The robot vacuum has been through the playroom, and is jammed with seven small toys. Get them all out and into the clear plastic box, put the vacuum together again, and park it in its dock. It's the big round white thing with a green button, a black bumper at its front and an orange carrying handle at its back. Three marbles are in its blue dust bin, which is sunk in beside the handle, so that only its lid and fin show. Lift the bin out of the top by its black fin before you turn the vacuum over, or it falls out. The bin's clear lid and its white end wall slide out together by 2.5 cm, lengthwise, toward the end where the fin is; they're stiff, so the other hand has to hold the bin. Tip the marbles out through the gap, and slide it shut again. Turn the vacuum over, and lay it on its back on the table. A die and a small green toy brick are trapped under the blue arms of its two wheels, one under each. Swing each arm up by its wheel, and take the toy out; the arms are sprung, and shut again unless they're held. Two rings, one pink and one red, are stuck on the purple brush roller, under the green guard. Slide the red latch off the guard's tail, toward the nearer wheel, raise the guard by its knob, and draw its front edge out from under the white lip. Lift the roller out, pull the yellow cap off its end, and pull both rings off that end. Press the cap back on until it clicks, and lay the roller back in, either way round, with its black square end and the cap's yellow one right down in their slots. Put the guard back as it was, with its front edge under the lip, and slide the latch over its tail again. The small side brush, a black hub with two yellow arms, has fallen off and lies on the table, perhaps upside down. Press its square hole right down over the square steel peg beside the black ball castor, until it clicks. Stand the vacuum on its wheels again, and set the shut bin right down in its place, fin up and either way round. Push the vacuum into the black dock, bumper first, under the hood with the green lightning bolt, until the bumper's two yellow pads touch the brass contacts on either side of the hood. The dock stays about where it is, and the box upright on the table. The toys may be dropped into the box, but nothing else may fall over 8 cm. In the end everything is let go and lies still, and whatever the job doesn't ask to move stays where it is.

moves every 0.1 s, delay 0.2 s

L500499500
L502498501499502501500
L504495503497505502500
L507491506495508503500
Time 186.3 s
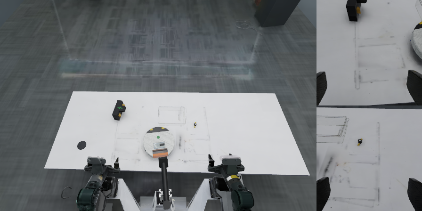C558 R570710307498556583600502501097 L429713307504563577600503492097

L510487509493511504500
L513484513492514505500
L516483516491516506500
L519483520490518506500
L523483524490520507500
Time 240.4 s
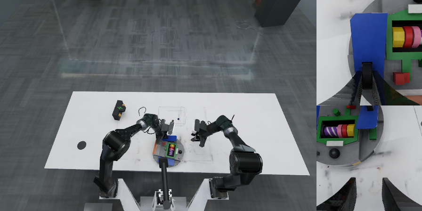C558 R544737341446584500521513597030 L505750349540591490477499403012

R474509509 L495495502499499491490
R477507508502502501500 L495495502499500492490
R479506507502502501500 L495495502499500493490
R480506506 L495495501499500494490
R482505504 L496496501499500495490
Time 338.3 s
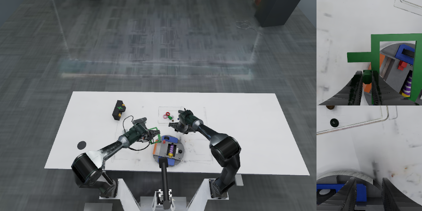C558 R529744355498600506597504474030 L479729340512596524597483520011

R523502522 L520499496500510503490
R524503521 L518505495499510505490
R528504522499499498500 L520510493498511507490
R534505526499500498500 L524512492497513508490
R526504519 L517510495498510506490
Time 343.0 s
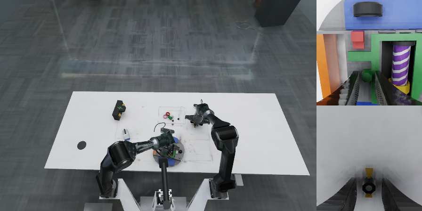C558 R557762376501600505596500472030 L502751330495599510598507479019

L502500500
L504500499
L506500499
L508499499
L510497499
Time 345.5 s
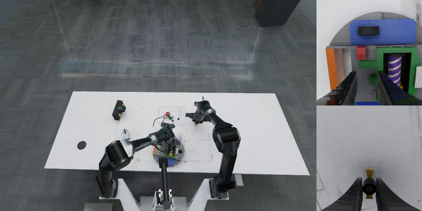C558 R557754376502600505596500472015 L503743337498599513598504478024

L499493511501500496500
L499493512501499496500
L500493510501499496500
L500494507501500496500
L500495504501500497500
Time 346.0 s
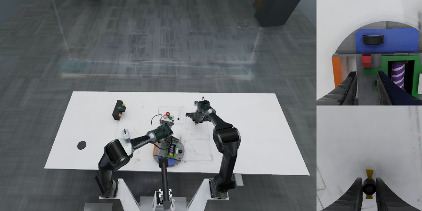C558 R557754376502600506596500472015 L502742340500599513598503479024

L501495503501500497500
L500495503
L500496502
L499497502
L499499501
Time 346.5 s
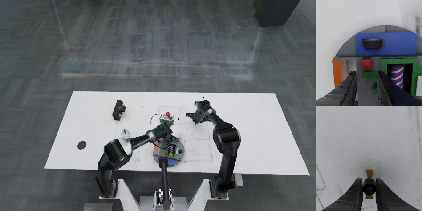C558 R557754376502600506596500472015 L502741341502599514598501478024

hold
L499501499
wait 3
L498512500
L497523501500499501500
L498529503
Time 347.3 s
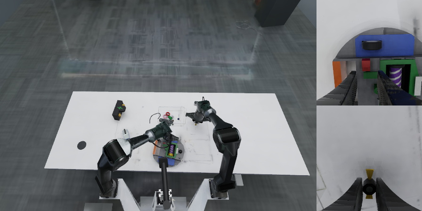C558 R557754376502600506596500472015 L502741341503599514598500479024

L500531505
L500526504
L500521504
L499513503
L499508503
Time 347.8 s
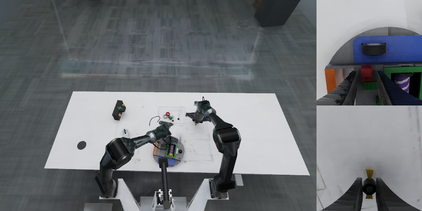C558 R557754376502600506596500472015 L502750342504599514598499479024

L498506502
L498506502
L498506502
L498505502
L498504502
L499502502
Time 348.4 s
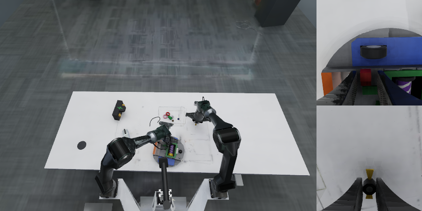C558 R557754376502600506596500472015 L502752342503599514598500479024

L500501501500500500486
L500500501500500500486
L501499500500500500492
L500499500
hold
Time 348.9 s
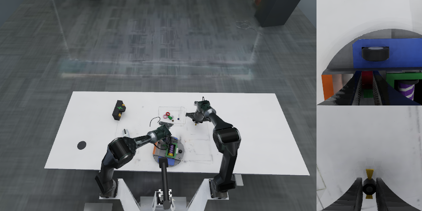C558 R557754376502600506596500472015 L502753342503599514598500479013

hold
L500499497
L500499494
L500499492
L499499490
L498499488
L498500487
L498499489
L499499492
L499499494
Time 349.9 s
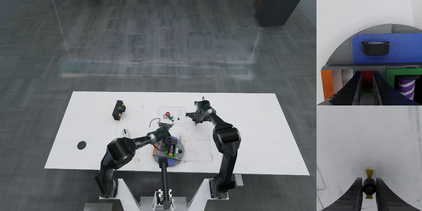C558 R557754376502600506596500472015 L501753340503599514598500480013

L499499495
L499499495
L499499495
R490493492 L500499496500501500514
R480486483501500501490 L500499497500501500514
R472481477502500501490 L501499499500501499508
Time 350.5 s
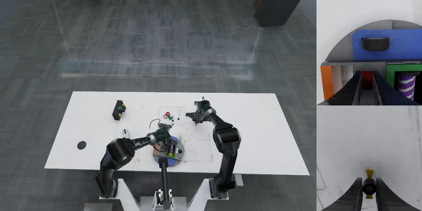C558 R557753376502600506596500472015 L501753339502599514598500480018

R470483471502500501490 L495488501501499500500
R471485468501500501490 L489478502502497501500
R474487468501500501490 L485472503503496501500
R476488467 L476480509505494502500
R477489466501500501490 L469489514508492502500
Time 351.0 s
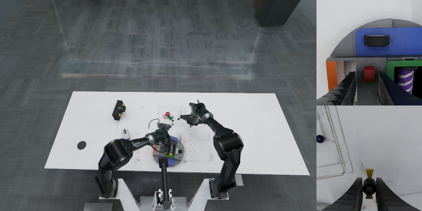C558 R544744366499599510597504474015 L499747339503599516598500481026

R478490465 L465496518509491502500
R480492463500500500490 L465497516511491502500
R482494462500500500490 L469496513514493500500
R484496462 L471496511514495499500
R486498460499500500490 L478496503514499498500
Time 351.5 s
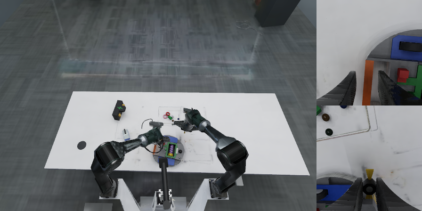C558 R533738353496599512597507476015 L486744343497596528599506492026

R488500458 L485497495513503497500
R489501458499499499490 L490497489513505496500
R492504457498499498490 L499498483510509495500
R495507457497499497490 L506499479508511494500
R497508457497500497490 L511499477506512495500
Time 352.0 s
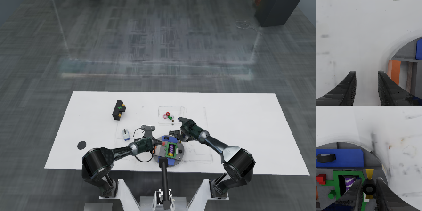C558 R526737336494599511597508478015 L478744340500590544599505490026

R500512462497500496490 L509499485504508496500
R502515468497500495490 L506499494502505498500
R504515474497500495490 L504499500
R504514479498500496490 L503500501
R504512484499500497490 L503500501
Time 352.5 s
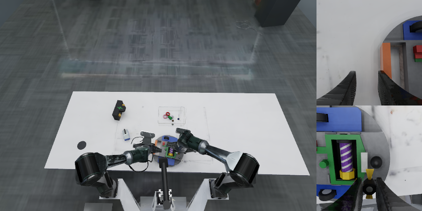C558 R523740321498600507598504479015 L479743334508587548598501481026

R503508490 L502500501
R502509495 L502500500
R502510499
R502512500
R502513500500500498490
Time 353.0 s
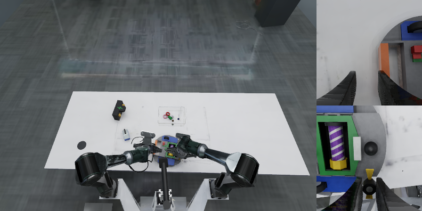C558 R524743316500600505598501479015 L480743334509587548598501480026

R502514500
R502515499
R503513499
R503510500
R503508500
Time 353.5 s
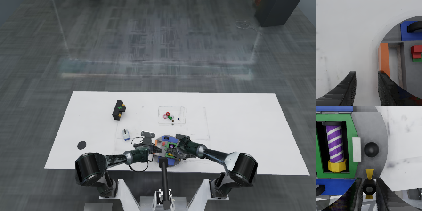C558 R524745316500600505598501479015 L480743334509587548598501480026

R503507500
R503507500
R503507500
R502505500
R501503500
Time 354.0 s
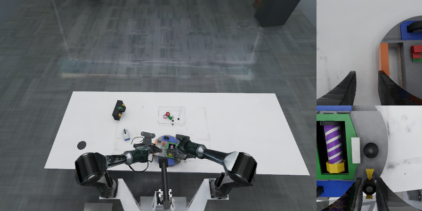C558 R524746316501600505598500479015 L480743334509587548598501480026

hold
hold
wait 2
R500502500502500500490
R500504501503499500490
R500503501503499501490
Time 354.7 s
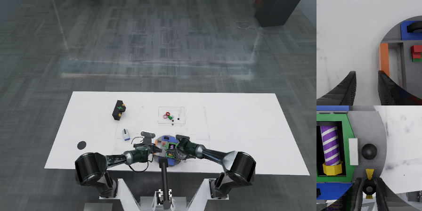C558 R524747316502600505598500479015 L480743334509587548598501480026

R499501501
hold
hold
R500500501
R500502501
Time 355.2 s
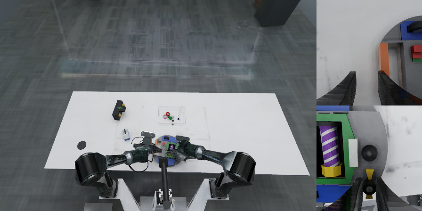C558 R524748316501600508598500480015 L480743334509587548598501480026

R500503501
R500503501
R500503500
R500504500
R501506500
R500507501
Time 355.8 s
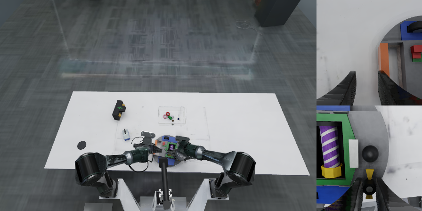C558 R524750316501600508598501480015 L480743334509587548598501480026

R500508501
R500509501
R501507501
R501504501
R501503501
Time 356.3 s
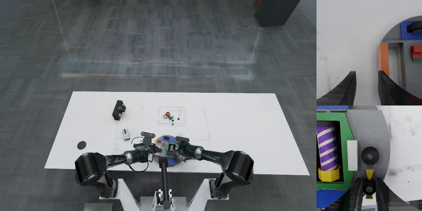C558 R524752316501600508598501480015 L480743334509587548598501480026

R500503500
R500503500
R500503500
R500503500
R500503500
R500503500
R500503500
R500503500
R501503500
R500503501
R500503501
R500503500
R500503500500500499516
R500503501500501499516
R502489508503499501513
R503472514506496502500
R503467515507496503500
R505472526511493504500
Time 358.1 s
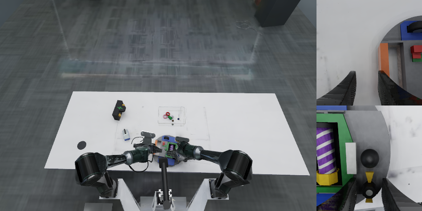C558 R524751318500599510598502481030 L480743334510587548598501480026

R506480536514490505500
R505486532513491505500
R506486534515489505500
R508484537517488505500
R506486529514491503500
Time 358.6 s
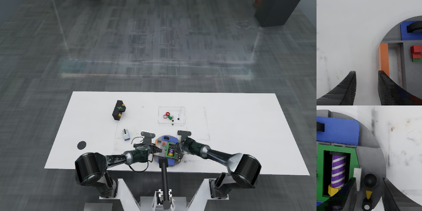C558 R527745329494597525599509492030 L480743334510587548598501480026

R507484529515490503500
R509482532517488502500
R512479535520486502500
R512476536522485501500
R512474532523484499500
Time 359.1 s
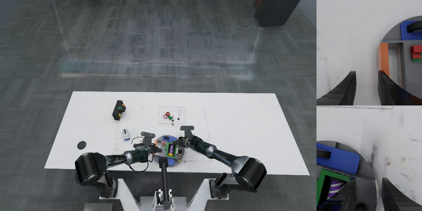C558 R531741341486589542599512509030 L480743334510587548598501480026

R511473530523484498500
R512473526523484497500 L507509503500499499500
R512472524522484496500 L515519505
R511472520522485495500 L522526506
R511472517522485495500 L524527506500498499500
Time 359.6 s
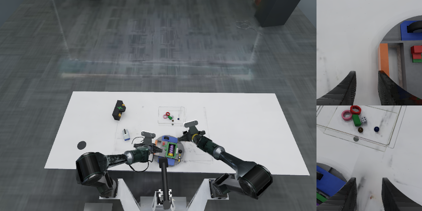C558 R537735352477575561595502532030 L482746335509587548598501480026

R510472514522485494500 L517518504
R510472511522485494500 L509508502
R508472508522485493500 L502511506
R508473505522486492500 L501518511
R507473503522486491500 L500520512
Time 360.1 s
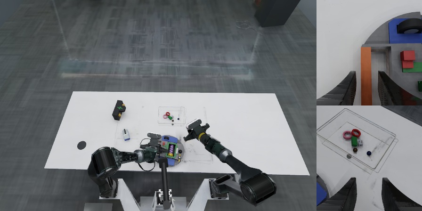C558 R541727356468560573585483551030 L488753336509587548598500480026

R507474501522487491500 L500516512
R506475498521487491500 L499508508
R504476495522486490500 L499504505
R503477492521485489500 L498501503
R502478490521485489500 L497500502
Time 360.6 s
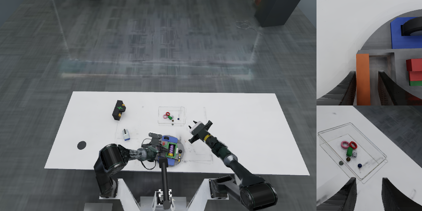C558 R544721356460546579570459559030 L489759339510587548598500479026

R500479487521486489500 L497500502
R499481485521486489500 L497500502
R498482483521486489500 L498500502
R497483482521486489500
R496485480520486489500
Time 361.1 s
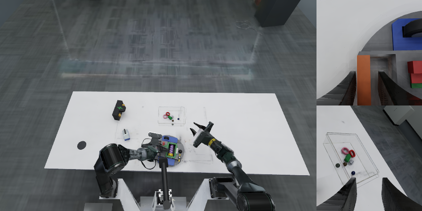C558 R543716350449533579549436559030 L489759339510587548598500480026

R496487481518488490500
R496489484515491492500
R496490488512493493500 L500500500501499500474
R498491491510495495500 L500500500501499500474
R499492493509496496500 L500500500500500500488
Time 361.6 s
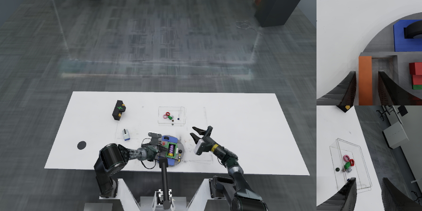C558 R541714342439525575530420552030 L489759340510587548598500481013

R499492493509496496500 L499500500500499500488
R499492493509496496500 L499500499500500500488
R499492493509496496500
R500493495507498497500
R501494498505500498500
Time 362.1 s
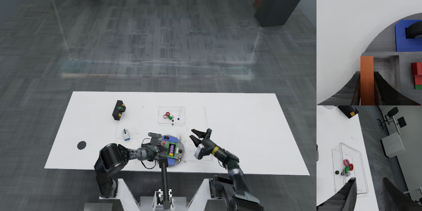C558 R539713338435523572522415547030 L489759340510587548598500481013

R502494501504501499500
R503494503503501499500
R503494503503501499500
R502494503503501499500
R502494503
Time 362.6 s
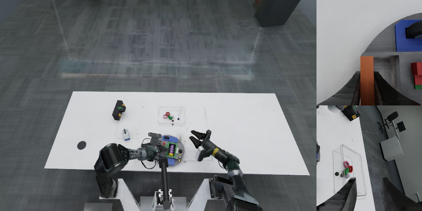C558 R539713337434522572520413546030 L489759340510587548598500481013

R502495503
R502496503
R501497502
R500498501
hold
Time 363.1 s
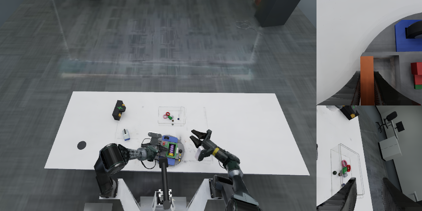C558 R540712338434521572520412544030 L489759340510587548598500481013

hold
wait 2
L500489500
L499478500500499500490
L502470498498497493490
L508464497497494484490
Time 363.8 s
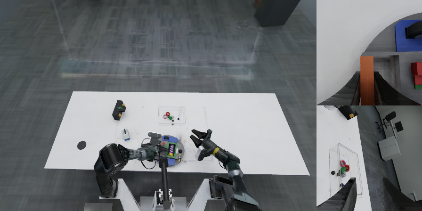C558 R540712338434521573520412543030 L487759339508588547598501481013

L514466496496492477490
L517470496496491474490
L520472496496492472490
L520472496496491472490
L521470497497491471490
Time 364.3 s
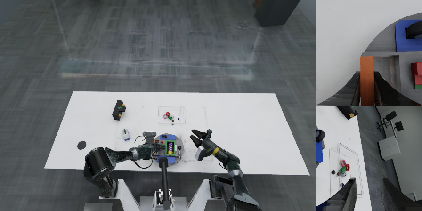C558 R540712338434521573520412543030 L487750336520588543598482493013

L522469498497490470490
L522468498497490469490
L523467498497491469490
L523466498497491469490
L523464499497491469490
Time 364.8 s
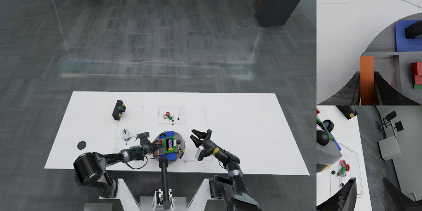C558 R540712338434521573520412543030 L488745332539583540588453510013

L523463499498491468490
L523462500499490468490
R488500491500494501500 L523462501500491470490
R475500482500488501500 L521461503502492472490
R471500479499486501500 L520462505503494475490
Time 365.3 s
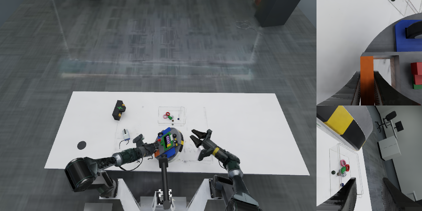C558 R539712337434521572519412543030 L491740328557572540567432529013

R469500475499484501500 L521462504504495476490
R469501472499483500500 L521461503503494474490
R474501475499485500500 L520462504503495476490
R474501472500485500500 L519460504503494475490
R474500470500484500500 L519459504503494474490
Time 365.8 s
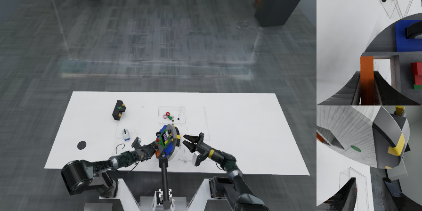C558 R526712328419520555510412547030 L493736326566562543547422540013

R477500472500485500500 L519459504504494476490
R481501474500487500500 L518460505505494477490
R485501477500488500500 L517461505506495479490
R487501479500490500500 L515463506507496481490
R489501482500491500500 L514464506507497483490
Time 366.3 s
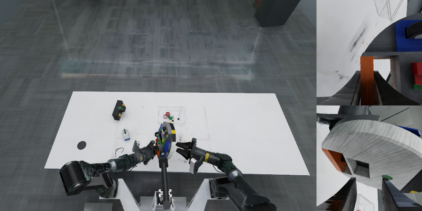C558 R517711317409520538501412548030 L495732324572551547527417549013

R491501484500492500500 L513465506507498485490
R493501488500494500500 L513466506507498486490
R496500492500496500500 L512468507508499488490
R498500495 L513466506508498485490
R499500498 L513465506507497483490
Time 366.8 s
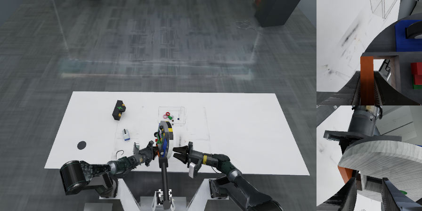C558 R513711312406520529496412548030 L496730324574546549517416552013

R499501498 L514463505506496481490
R499501498 L513463505506495481490
L512467505506496484490
L510471507507498488490
L509474507508499491490
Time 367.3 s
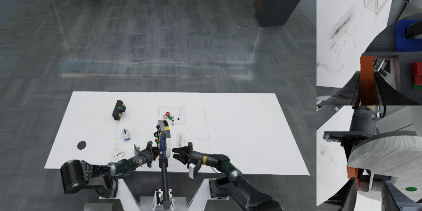C558 R513711311406520528496412548030 L497726322577536552503416554013

L509476507508500493490
L509476507508500494490
L510476507508500494490
L509478507508500494490
L508481505507500495490
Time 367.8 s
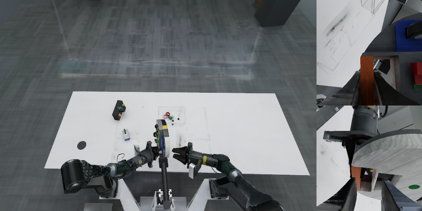C558 R513711311406520528496412548030 L498724323578534553500416554013

L505488503504500497490
L502496501
hold
hold
hold
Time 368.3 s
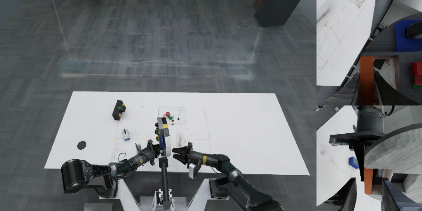C558 R513711311406520528496412547030 L500719324579527555496413549013

R490503503
R482505506499499501500
R480506510
R482506513
R484505511
R485504508 L502498498
